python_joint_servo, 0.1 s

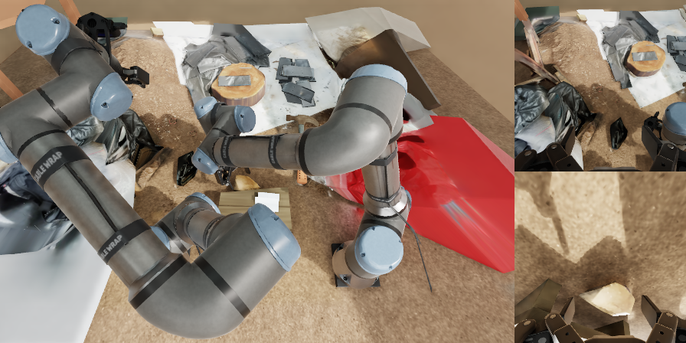R joints -28 -117 -100 -82 101 11, 290 74 35, -38 -33 -87, 73 -68 -7, 87. L joints -45 -54 -110 -85 69 42, 380 360 416, 48 -3 -88, -2 -100 2, 88. Camera -194 39 1002, 48 -2 -88, -1 -100 2
right.servo_j([-0.480, -2.036, -1.741, -1.428, 1.764, 0.196])
right.gripper.move(0.087)
left.servo_j([-0.792, -0.938, -1.927, -1.491, 1.206, 0.728])
left.gripper.move(0.088)

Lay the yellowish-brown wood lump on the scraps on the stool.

right.servo_j([-0.481, -2.043, -1.763, -1.405, 1.767, 0.195])
right.gripper.move(0.088)
